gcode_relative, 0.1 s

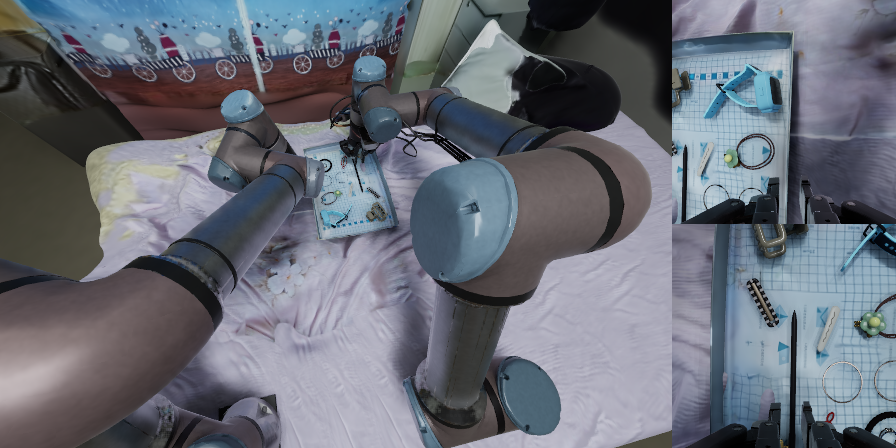R 685 -154 99, -2 0 -100, 2 100 0, 19. L 605 46 132, -2 -30 -96, 1 96 -30, 19. Camera 163 37 785, 40 -9 -91, -21 -98 0

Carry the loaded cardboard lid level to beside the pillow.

T1 G91 G1 X-14.9 Y-15.2 Z1.6 A1.3 B0.0 C0.0 S18.8
T2 G91 G1 X0.0 Y0.0 Z0.0 A0.0 B0.0 C0.0 S18.6
